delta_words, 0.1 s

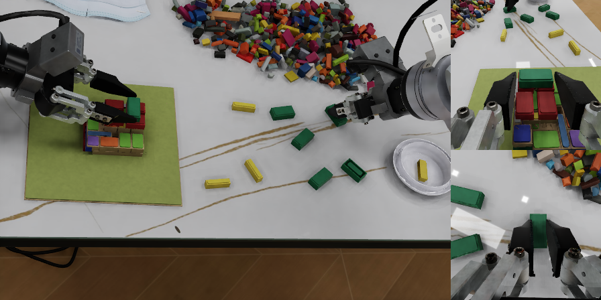R 357 839 733, -29 84 46, 85 0 53, 14. L 61 800 655, 93 35 7, 7 1 -100, 40. Camera 854, 18 78 59, 97 -23 0

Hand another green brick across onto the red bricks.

R right 0 tipaway 0 close 9 L tipaway 0 open 6
